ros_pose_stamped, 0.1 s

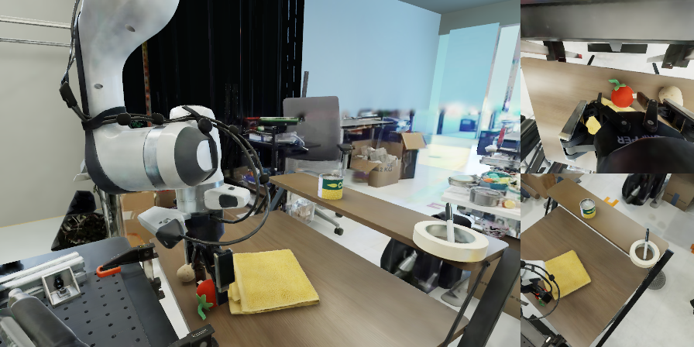R 433 51 28, 0 -14 -99, -10 99 -14, 80. Camera 255 -410 391, 52 82 -25, 85 -53 0
pose: {position: {x: 0.4334, y: 0.0505, z: 0.0281}, orientation: {x: 0.050, y: -0.996, z: 0.070, w: 0.005}}
gripper: {position: 0.0798}

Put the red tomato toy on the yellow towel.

pose: {position: {x: 0.4341, y: 0.0508, z: 0.0272}, orientation: {x: 0.050, y: -0.996, z: 0.070, w: 0.005}}
gripper: {position: 0.0397}
